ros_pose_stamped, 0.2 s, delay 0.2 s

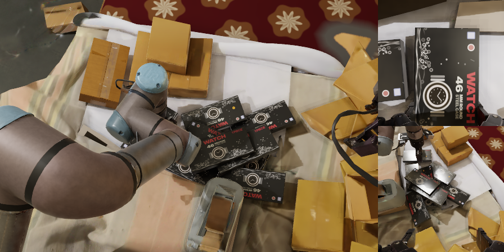R 510 -355 403, 19 33 -93, 87 -50 0, 87. L 620 118 20, 1 6 -100, 43 90 5, 81. Camera 119 -44 1271, 38 4 -92, 11 -99 0
right_pose: {position: {x: 0.5102, y: -0.3548, z: 0.4034}, orientation: {x: -0.849, y: -0.492, z: -0.166, w: 0.097}}
right_gripper: {position: 0.0868}
left_pose: {position: {x: 0.6197, y: 0.1177, z: 0.0197}, orientation: {x: -0.220, y: -0.975, z: -0.029, w: 0.002}}
left_gripper: {position: 0.0811}

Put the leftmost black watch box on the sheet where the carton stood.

right_pose: {position: {x: 0.5104, y: -0.3549, z: 0.4034}, orientation: {x: -0.849, y: -0.492, z: -0.166, w: 0.097}}
right_gripper: {position: 0.0876}
left_pose: {position: {x: 0.6178, y: 0.1153, z: 0.1070}, orientation: {x: -0.237, y: -0.971, z: -0.024, w: 0.002}}
left_gripper: {position: 0.0414}
